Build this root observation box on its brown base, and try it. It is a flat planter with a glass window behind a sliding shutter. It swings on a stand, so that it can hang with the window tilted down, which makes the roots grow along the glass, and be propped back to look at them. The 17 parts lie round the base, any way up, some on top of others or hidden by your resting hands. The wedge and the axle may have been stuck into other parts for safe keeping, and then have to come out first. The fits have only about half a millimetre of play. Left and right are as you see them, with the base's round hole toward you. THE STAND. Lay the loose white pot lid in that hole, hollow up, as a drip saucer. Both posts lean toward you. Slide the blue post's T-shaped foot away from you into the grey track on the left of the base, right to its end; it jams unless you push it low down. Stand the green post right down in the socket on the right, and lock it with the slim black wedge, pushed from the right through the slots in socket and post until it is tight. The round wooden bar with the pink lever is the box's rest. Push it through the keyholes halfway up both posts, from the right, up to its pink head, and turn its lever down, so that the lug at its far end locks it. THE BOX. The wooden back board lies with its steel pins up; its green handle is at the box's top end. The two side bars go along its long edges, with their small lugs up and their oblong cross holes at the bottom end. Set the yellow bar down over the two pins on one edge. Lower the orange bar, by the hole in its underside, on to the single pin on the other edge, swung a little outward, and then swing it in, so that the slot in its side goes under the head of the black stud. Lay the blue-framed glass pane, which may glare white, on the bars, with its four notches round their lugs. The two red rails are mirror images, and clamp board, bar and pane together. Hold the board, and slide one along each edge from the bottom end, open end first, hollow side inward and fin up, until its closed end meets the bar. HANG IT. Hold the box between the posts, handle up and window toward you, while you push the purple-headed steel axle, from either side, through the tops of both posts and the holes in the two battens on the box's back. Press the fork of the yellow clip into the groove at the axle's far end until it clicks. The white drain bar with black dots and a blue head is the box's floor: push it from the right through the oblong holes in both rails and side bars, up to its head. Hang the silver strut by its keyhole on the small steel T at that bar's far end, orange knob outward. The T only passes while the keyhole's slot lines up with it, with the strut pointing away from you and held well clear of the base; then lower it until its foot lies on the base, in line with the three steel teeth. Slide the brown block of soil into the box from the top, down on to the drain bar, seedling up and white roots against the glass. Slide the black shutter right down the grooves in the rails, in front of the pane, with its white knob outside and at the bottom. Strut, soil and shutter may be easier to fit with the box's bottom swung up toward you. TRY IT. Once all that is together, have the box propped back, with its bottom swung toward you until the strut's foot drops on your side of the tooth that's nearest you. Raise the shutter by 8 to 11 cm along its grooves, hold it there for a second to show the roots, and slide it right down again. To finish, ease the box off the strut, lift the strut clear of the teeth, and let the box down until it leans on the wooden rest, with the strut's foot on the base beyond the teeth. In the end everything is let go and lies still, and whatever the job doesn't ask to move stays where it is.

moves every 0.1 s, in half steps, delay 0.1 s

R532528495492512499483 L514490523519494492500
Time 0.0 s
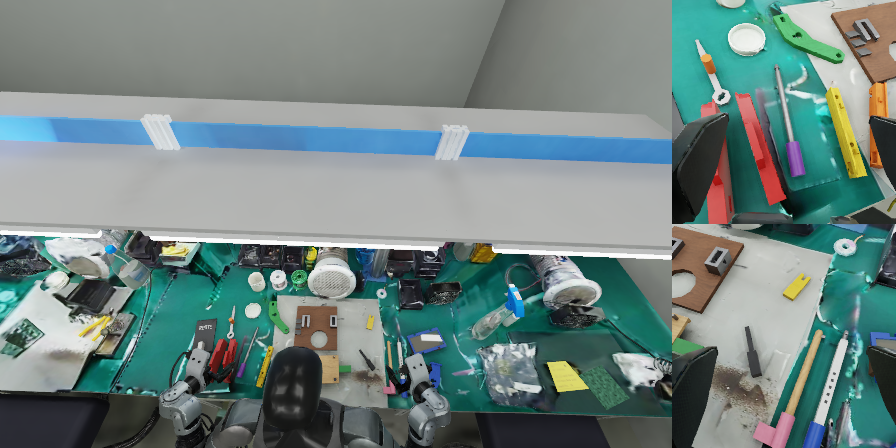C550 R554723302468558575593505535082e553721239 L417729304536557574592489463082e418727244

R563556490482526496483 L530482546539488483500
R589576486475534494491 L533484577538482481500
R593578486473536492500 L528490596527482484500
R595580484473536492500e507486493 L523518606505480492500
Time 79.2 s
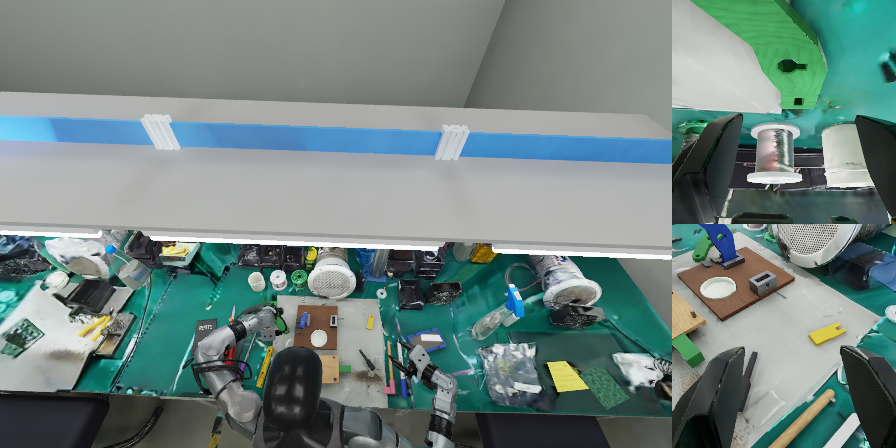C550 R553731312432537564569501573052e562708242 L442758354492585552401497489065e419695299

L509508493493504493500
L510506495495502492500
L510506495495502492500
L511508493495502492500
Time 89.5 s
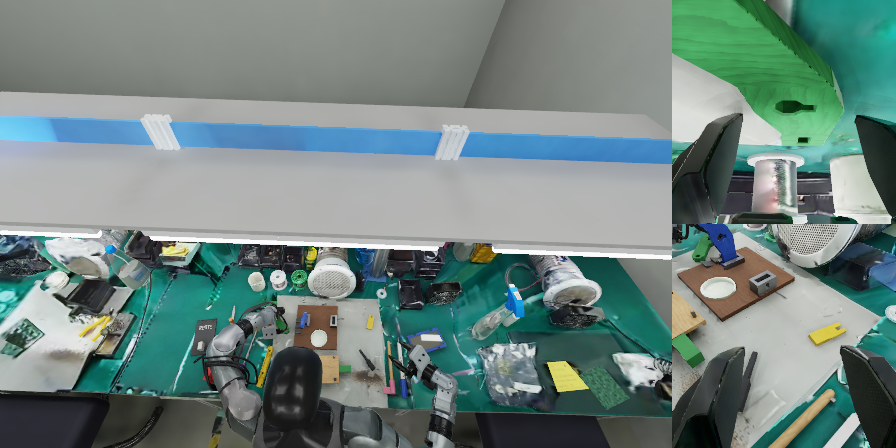C550 R553731312432537564569501573052e562708242 L441768358494586551400498491065e424701303

L508502497
L506504497
L506504497
L510504495
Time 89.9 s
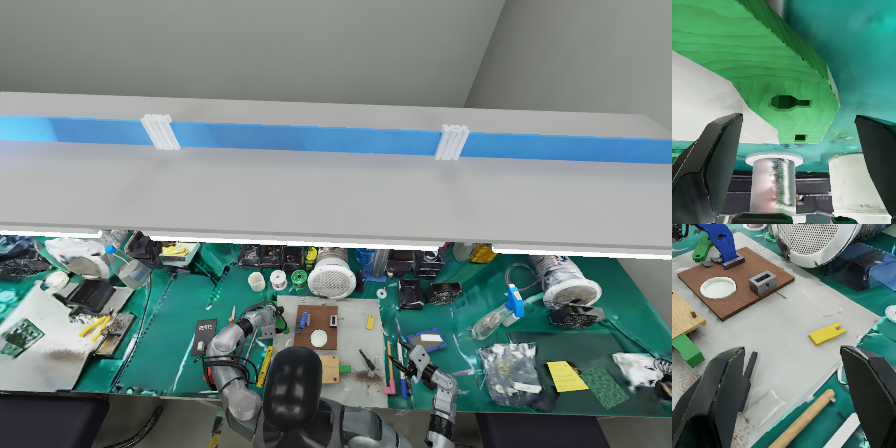C550 R553731312432537564569501573052e562708242 L441767359494586551400498491065e424701303

L510504495
L510506495
L510506495
L510506495
L511506493
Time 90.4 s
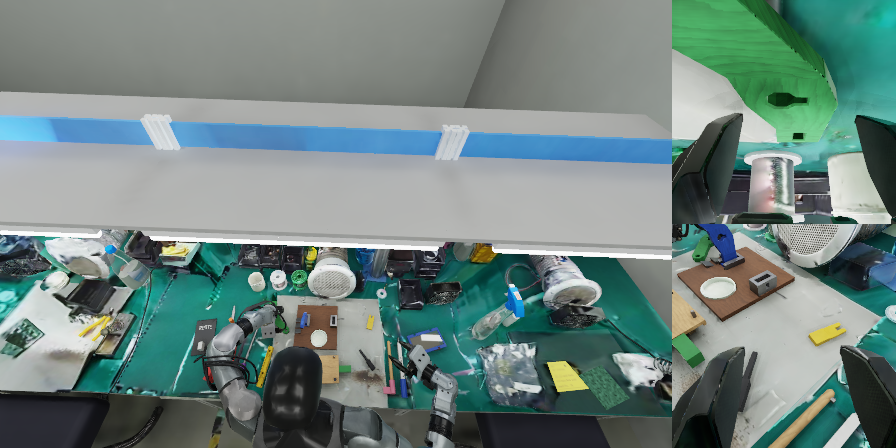C550 R553731312432537564569501573052e562708242 L440767359494586551400498491065e424701303

L511506493
L509506493
L508504495
L508504495
L506504495
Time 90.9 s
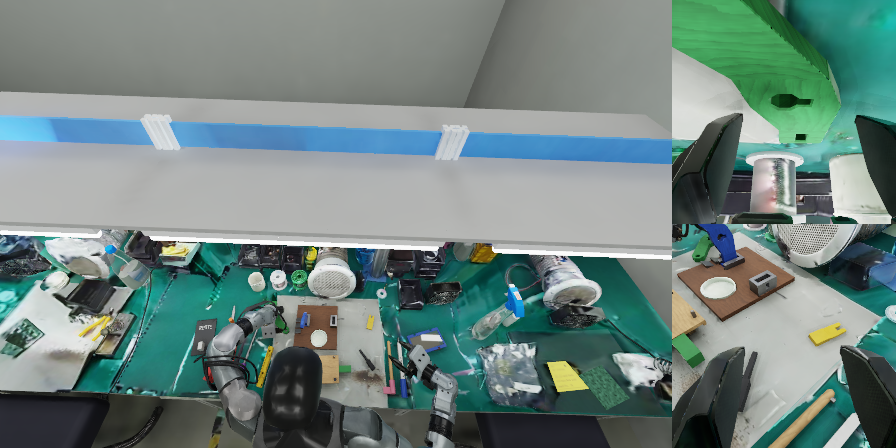C550 R553731312432537564569501573052e562708242 L441767359495586550400499491065e424701303

L506504495
L506504495
L506504495
L504504496
L502502498
hold
hold
L502502498
L502502498
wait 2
L502502498500500500460
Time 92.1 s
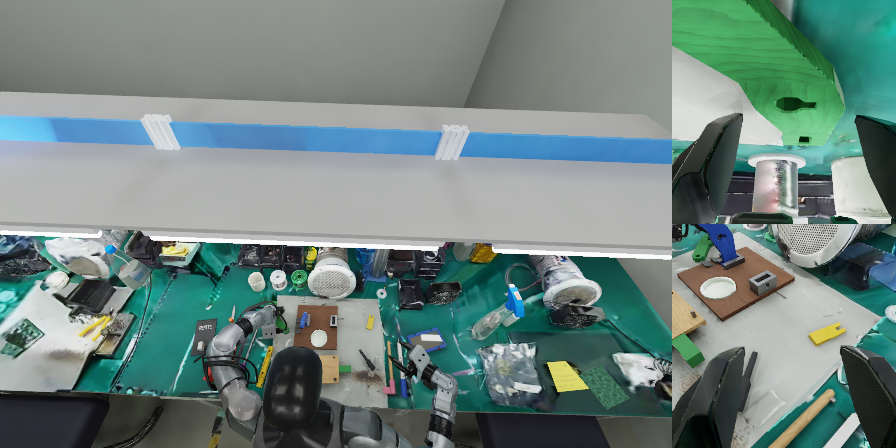C550 R553731312432537564569501573052e562708242 L442767359496587550400500491065e424701303

L500502498500500500460
L500502500500498502460
L498502500500498502463
L498502500500498500463
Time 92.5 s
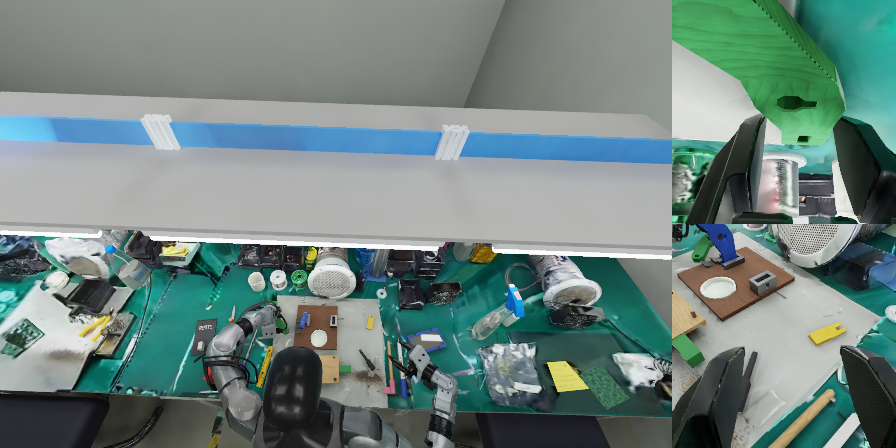C550 R553731312432537564569501573052e562708242 L442767359496586550400500491037e424701303

L500502498500500500463
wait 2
L496502498
L496502498
L496502500
L496502500
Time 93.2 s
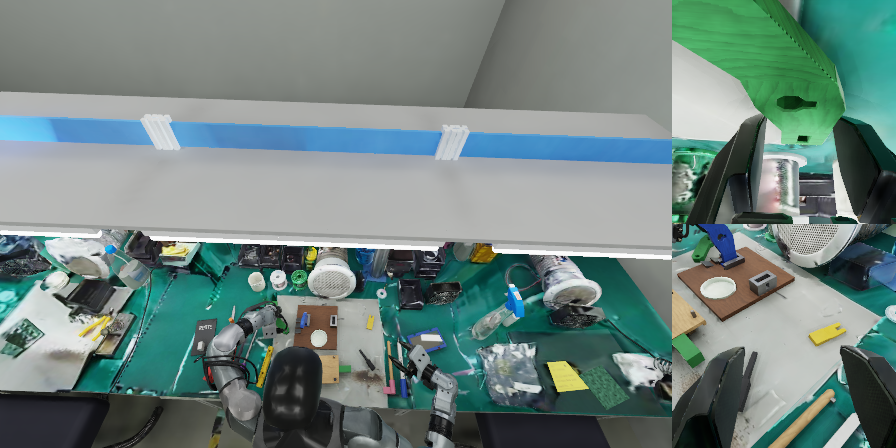C550 R553731312432537564569501573052e561709242 L442767359496586551400501491037e424701303

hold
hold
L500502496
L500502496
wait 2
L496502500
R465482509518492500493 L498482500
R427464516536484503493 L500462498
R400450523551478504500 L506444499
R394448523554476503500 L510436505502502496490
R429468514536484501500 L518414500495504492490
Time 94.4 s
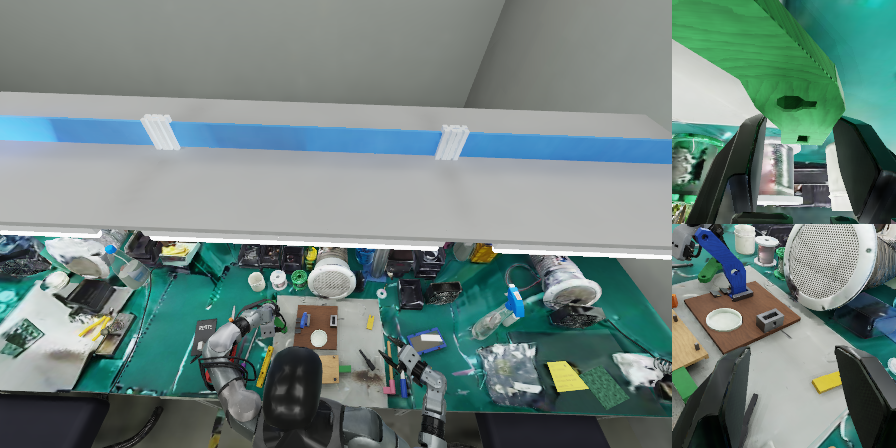C550 R542725316427522564563486577046e559713241 L441762358495587550400499491037e423697302

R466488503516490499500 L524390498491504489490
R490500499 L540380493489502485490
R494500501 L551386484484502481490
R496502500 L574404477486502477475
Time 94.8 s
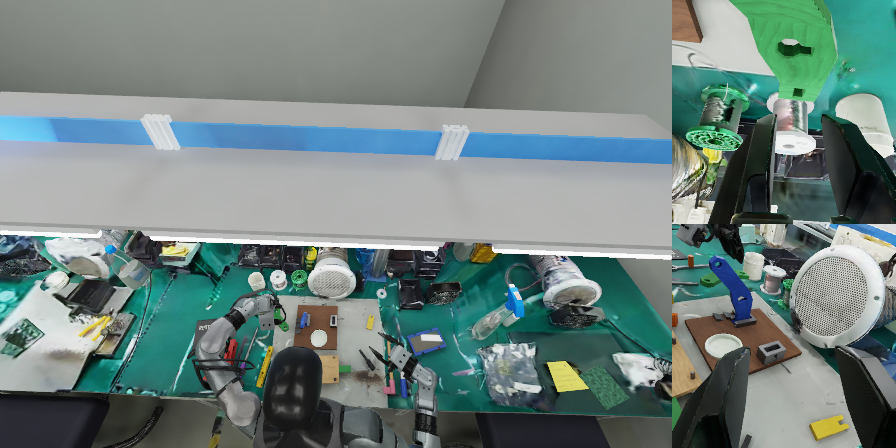C550 R536722317423515562559478578046e558716242 L445744358500589546400504493015e422689301

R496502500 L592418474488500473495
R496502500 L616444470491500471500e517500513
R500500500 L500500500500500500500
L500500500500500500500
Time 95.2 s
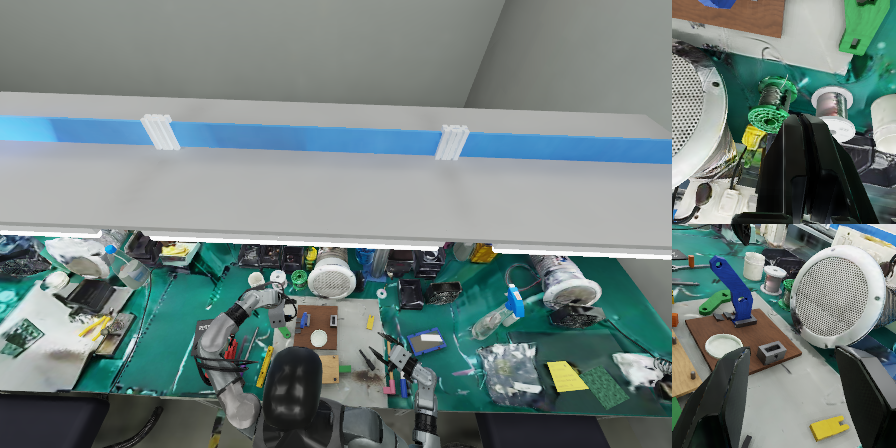C550 R536722317423515562559478578046e558716242 L459733353511592539402516492000e424685302

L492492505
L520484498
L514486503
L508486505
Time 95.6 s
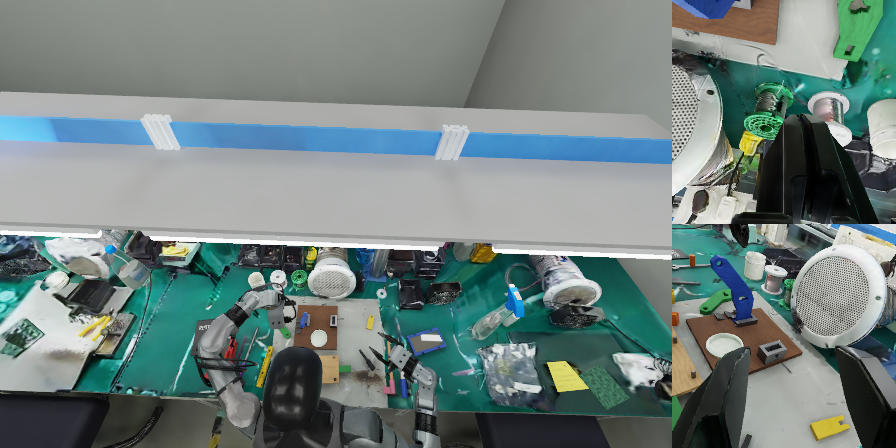C550 R536722317423515562558478578046e558716243 L457734353509592538401513492000e424686302

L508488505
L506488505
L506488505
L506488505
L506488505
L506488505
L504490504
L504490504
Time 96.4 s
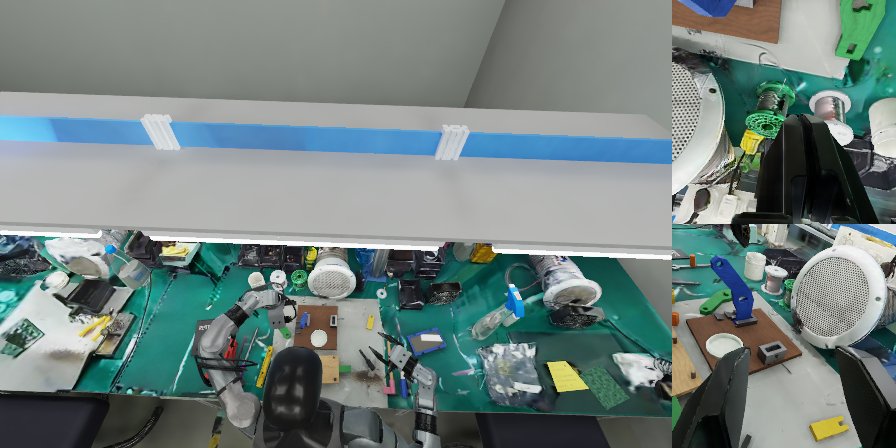C550 R536722317423515562558478578046e558716243 L457734353510592538401514492000e423686302

L504490504
L500492500501480486540
L496492496502460474540
L491496487499448466540
L488498481499446466524
L484498477497446464510
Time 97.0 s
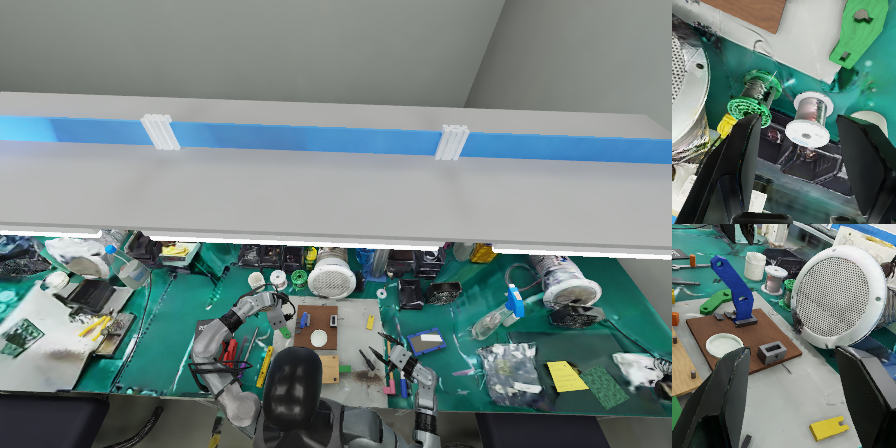C550 R536722317423515562558478578046e558716243 L454733352512590541409526469047e419687298

L480498476497446466500
L480498478497446466500
L478500480497444466500
L477502484495444466500
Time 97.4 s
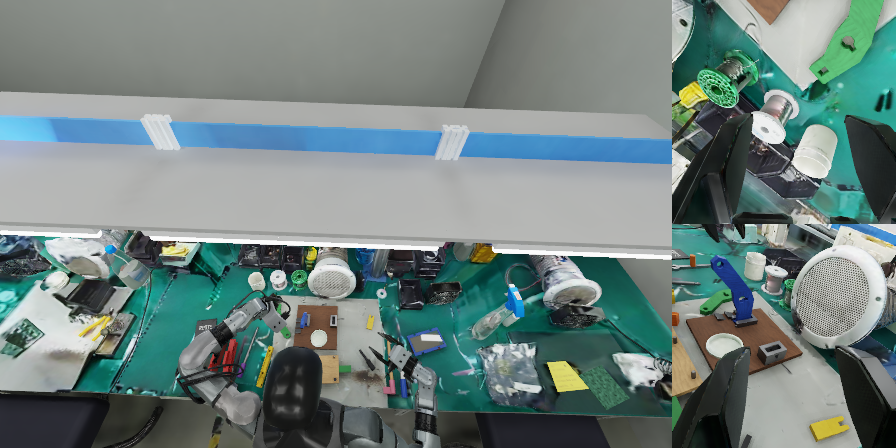C550 R536722317423515562558478578046e558716243 L449733348515589544431541441053e413688291

L475502486495444466500
L477504492495444466500e486512479
L477506494495442468500e489514485
L480504502497442468500
